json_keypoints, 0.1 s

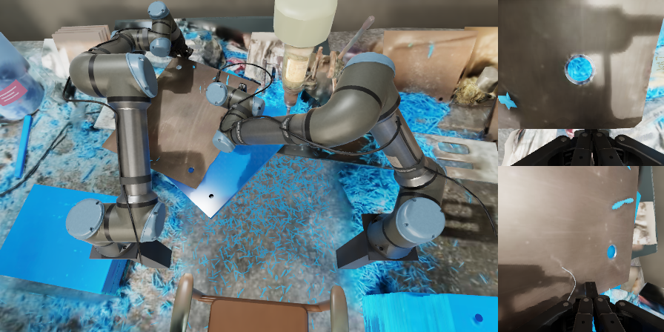R 579 37 39, 58 -25 -77, 71 -31 63, 1. L 861 326 12, 22 -10 -97, 39 92 0, 1. Camera -228 -15 1005, 45 2 -89, 1 -100 -2
{"right": {"points": [509.1, 66.0, 131.5, 571.7, 39.7, 32.1, 586.3, 33.4, 45.1]}, "left": {"points": [834.2, 337.4, 128.4, 864.6, 335.4, 11.9, 856.6, 316.4, 12.0]}}

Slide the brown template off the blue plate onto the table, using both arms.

{"right": {"points": [512.8, 69.0, 129.3, 574.9, 43.3, 29.4, 589.3, 37.3, 41.9]}, "left": {"points": [833.2, 344.5, 129.6, 863.5, 343.1, 13.1, 855.8, 324.6, 13.0]}}
